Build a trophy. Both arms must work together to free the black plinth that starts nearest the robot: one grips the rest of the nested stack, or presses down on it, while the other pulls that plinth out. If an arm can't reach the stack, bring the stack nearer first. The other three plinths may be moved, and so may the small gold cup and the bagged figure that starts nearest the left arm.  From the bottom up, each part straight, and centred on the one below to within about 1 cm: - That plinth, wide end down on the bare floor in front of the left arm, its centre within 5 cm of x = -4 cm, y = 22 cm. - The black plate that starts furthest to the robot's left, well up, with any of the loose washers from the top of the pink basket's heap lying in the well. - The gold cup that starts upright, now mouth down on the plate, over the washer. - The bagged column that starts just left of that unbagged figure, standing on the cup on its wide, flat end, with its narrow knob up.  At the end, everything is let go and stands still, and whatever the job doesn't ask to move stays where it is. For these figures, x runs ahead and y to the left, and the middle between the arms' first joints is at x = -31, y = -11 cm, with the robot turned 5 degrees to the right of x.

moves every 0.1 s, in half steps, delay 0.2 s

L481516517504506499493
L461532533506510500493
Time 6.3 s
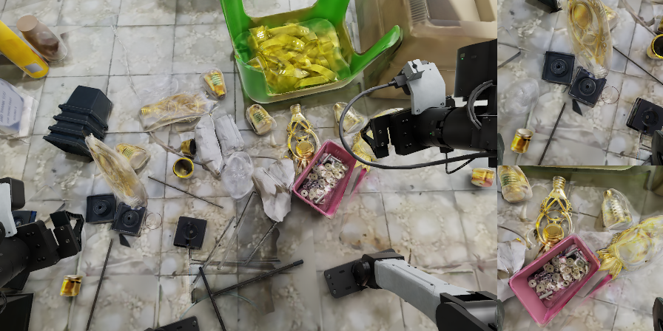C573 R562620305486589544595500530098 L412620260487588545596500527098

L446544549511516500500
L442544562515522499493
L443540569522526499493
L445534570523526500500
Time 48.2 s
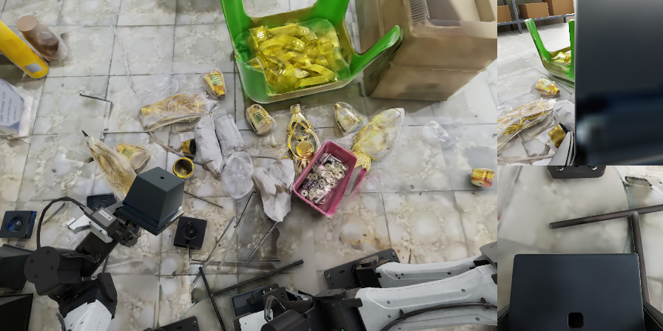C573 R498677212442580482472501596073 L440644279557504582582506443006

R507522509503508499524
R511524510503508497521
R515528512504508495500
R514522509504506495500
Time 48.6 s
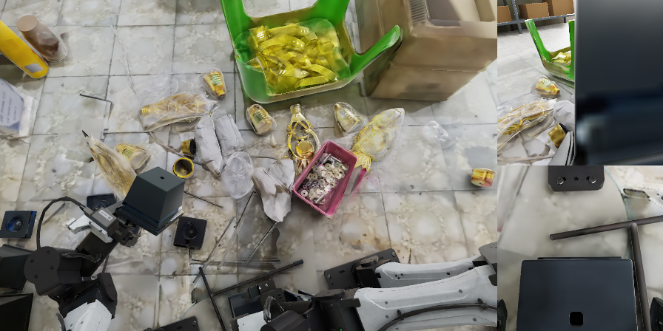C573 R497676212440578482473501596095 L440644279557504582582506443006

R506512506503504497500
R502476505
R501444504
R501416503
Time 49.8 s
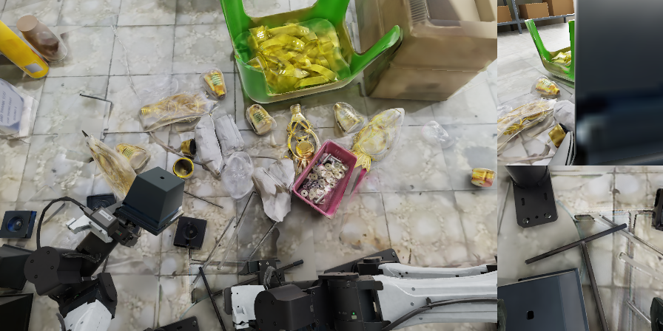C573 R493659227436576487492509599095 L440644279557504582582506443006

R486448550470500502500
R486450550468500501500
R486448550467502503500
R484444550467502503500
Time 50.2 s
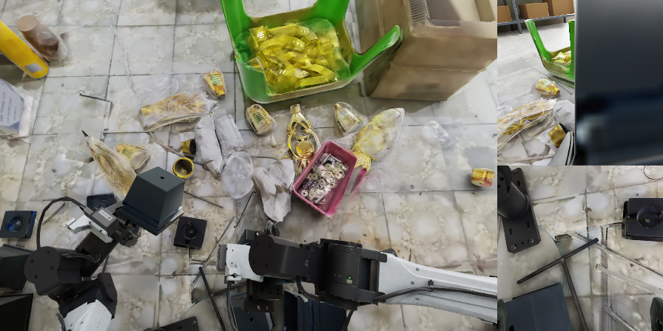C573 R489651240433573485502522598095 L440644279557504582582506443006

R484444550468502506500
R484444550468502506500
R486444550466504505500
R486444550464504506500
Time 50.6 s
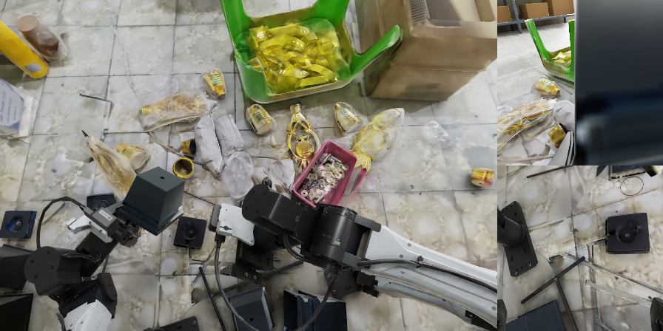C573 R484644254430569482511536593095 L440644279557504582582506443006

R485444552464506506500
R486444550462508505500
R486444550462508505500
R485444552460510505500
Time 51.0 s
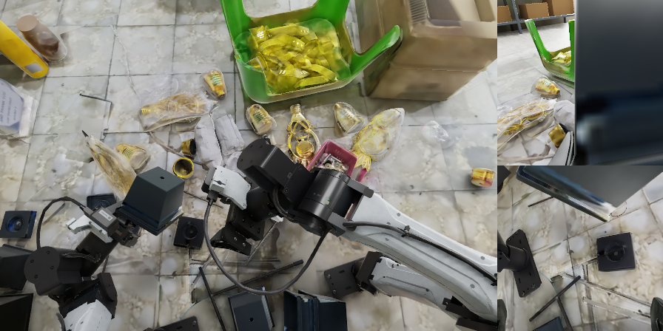C573 R480637266426564480517547586095 L440644279557504582582506443006

R487444553460510505500
R485446552458512504500
R486452546460510505500
R488458538462510505500
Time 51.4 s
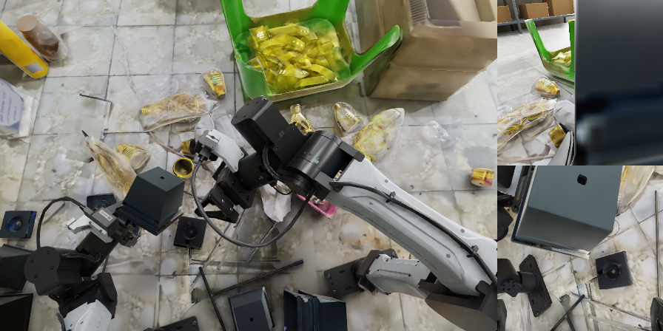C573 R475630278422560479524558578095 L440644279557504582582506443006

R492466527464506504500
R488478510467506503500
R484488498471504504500
R483494489473504503500
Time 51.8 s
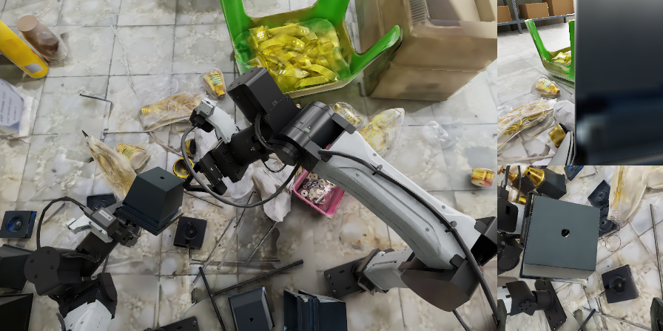C573 R472626285420556478528567569095 L440644279557504582582506443006

R479494493478504507500
R477496492481502506500
R476502489481500506500
R477504487483498507500
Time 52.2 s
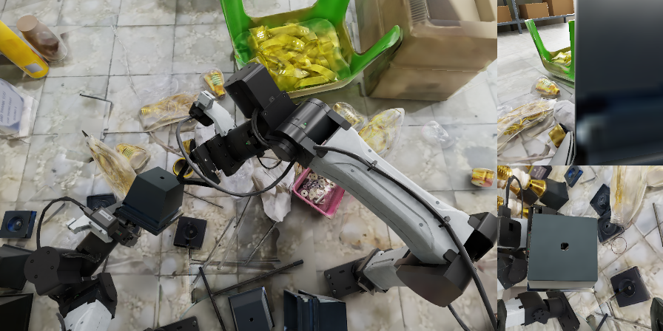C573 R470625286418554479532573560095 L440644279557504582582506443006

R478506490483498505500
R483506489485496505500
R487502489490494505500
R493500489492494505500
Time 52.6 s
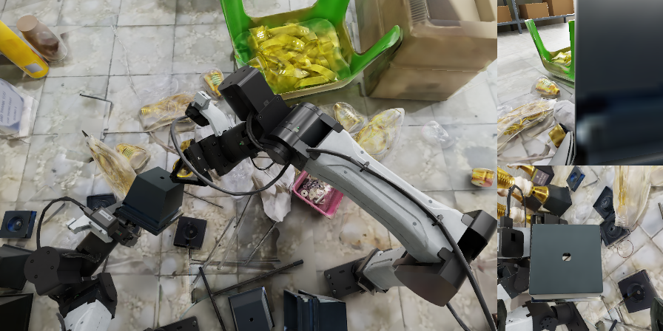C573 R467626286417552479534576556095 L440644279557504582582506443006

R496498488492492504500
R497500486492492504500
R497500486492492504500
R498500489495492502500
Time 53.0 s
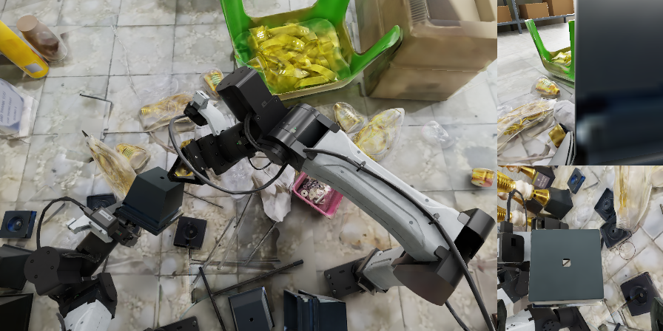C573 R466626286417551479533577555095 L440644279557504582582506443006

R499500491495494502500
R500500494
R501498496
hold
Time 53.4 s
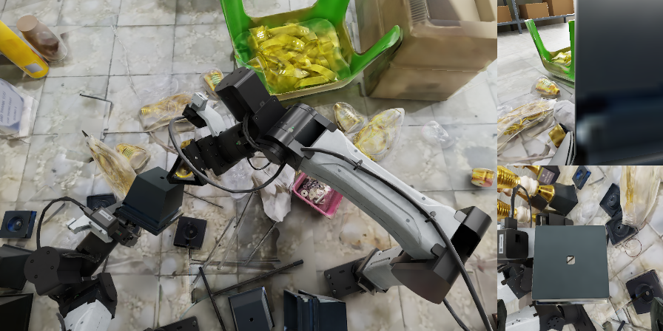C573 R466626285417549475531579553095 L440644279557504582582506443006

hold
hold
hold
R476512489
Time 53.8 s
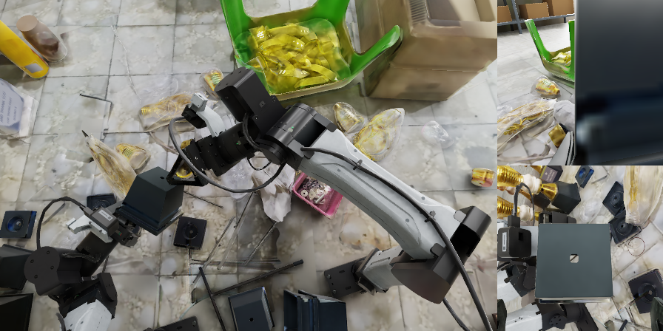C573 R466626285417549474530579553095 L440644279557504582582506443006

R450524480
R439530476498502499500
R439536487
R448532503500510500500
R454524511502510501500
